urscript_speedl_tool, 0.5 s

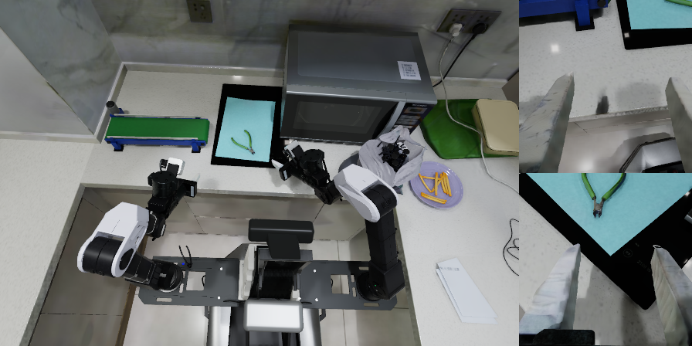R 91 861 508, -58 41 70, 77 1 63, 54. L -219 824 419, 20 51 84, 97 0 -23, 65. Camera 970, 2 89 46, 100 -2 0

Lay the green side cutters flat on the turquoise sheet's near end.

speedl(in_tool([0.002, 0.007, -0.041, 0.00, 0.01, 0.00]), a=5) # right
rq_move(116) # right
speedl(in_tool([0.000, 0.000, 0.000, 0.00, 0.00, 0.00]), a=5) # left
rq_move(91) # left
